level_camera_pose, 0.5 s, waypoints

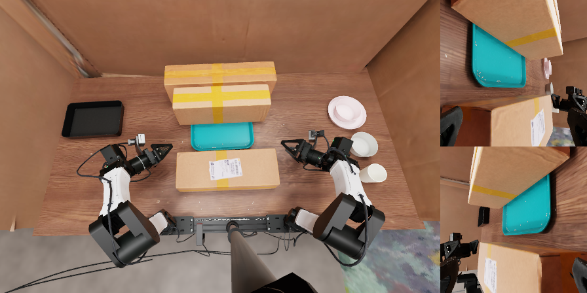R 261 746 264, -77 37 52, 45 89 4, 94. L -217 744 249, 72 37 59, 47 -88 -1, 94. Camera 900, 0 94 33, 100 1 0
R565686316423537552545589504094 L446686312572537559547412499094

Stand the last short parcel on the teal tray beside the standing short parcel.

R566697297433558546558580484094 L448697293562559551557421522094
